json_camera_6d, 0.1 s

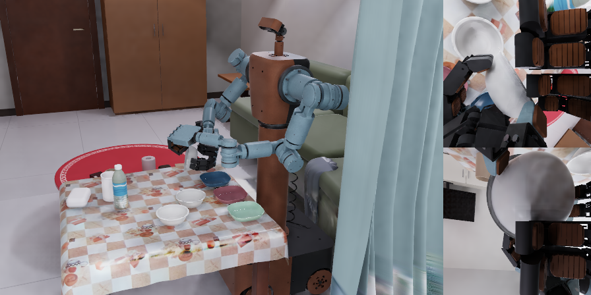R -134 53 1927, -100 -5 -9, -9 0 100, 99, tips -71 -50 120, -100 -163 117, -76 -174 114, -14 -81 61, 5 -92 53. L -152 -7 1899, 19 72 67, -97 4 22, 0, tips -67 90 90, -70 108 105, -38 89 79, -12 82 61, 8 92 54. Camera 894, 0 -94 -34
{"right": {"position": [-0.134, 0.053, 1.927], "rotation": [0.046, -0.999, 0.004, -0.085, 0.000, 0.996], "gripper": 0.099, "thumb": [-0.071, -0.050, 0.120], "index": [-0.100, -0.163, 0.117], "middle": [-0.076, -0.174, 0.114], "ring": [-0.014, -0.081, 0.061], "little": [0.005, -0.092, 0.053]}, "left": {"position": [-0.152, -0.007, 1.899], "rotation": [-0.132, 0.696, -0.706, -0.974, 0.043, 0.224], "gripper": 0.000, "thumb": [-0.067, 0.090, 0.090], "index": [-0.070, 0.108, 0.105], "middle": [-0.038, 0.089, 0.079], "ring": [-0.012, 0.082, 0.061], "little": [0.008, 0.092, 0.054]}}

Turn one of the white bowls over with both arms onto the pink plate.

{"right": {"position": [-0.128, 0.059, 1.931], "rotation": [-0.210, -0.977, -0.031, 0.004, -0.033, 0.999], "gripper": 0.053, "thumb": [-0.071, -0.050, 0.120], "index": [-0.100, -0.163, 0.117], "middle": [-0.076, -0.174, 0.113], "ring": [-0.014, -0.081, 0.061], "little": [0.005, -0.092, 0.053]}, "left": {"position": [-0.163, 0.010, 1.902], "rotation": [-0.014, 0.736, -0.677, -0.909, 0.273, 0.316], "gripper": 0.000, "thumb": [-0.067, 0.089, 0.090], "index": [-0.070, 0.109, 0.105], "middle": [-0.038, 0.090, 0.079], "ring": [-0.012, 0.082, 0.061], "little": [0.008, 0.092, 0.053]}}
